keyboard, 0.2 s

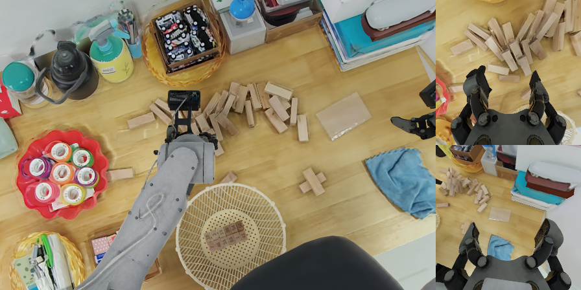R 402 1047 334, -52 56 65, 77 -2 63, 121. L -56 1190 287, 0 91 42, 100 0 0, 83. Camera 1275, 0 98 22, 100 0 0

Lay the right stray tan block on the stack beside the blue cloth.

L> a28 w9 q5
